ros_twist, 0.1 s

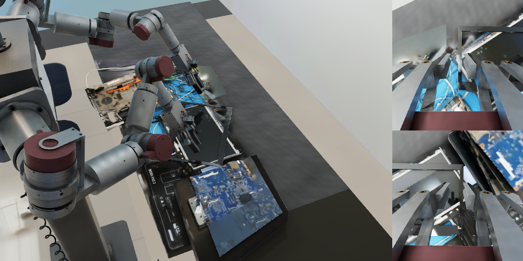R 458 -127 98, 40 -26 -88, -53 -85 1, 27. L 594 174 103, 41 -27 -87, -53 -85 2, 27. Camera 132 -954 1054, 26 66 -70, 93 -37 0

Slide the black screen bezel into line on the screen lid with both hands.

right_twist: {linear: {x: -0.020, y: -0.029, z: -0.060}, angular: {x: 0.05, y: -0.04, z: 0.03}}
right_gripper: {position: 0.027}
left_twist: {linear: {x: -0.029, y: -0.028, z: -0.106}, angular: {x: 0.03, y: 0.01, z: 0.02}}
left_gripper: {position: 0.027}
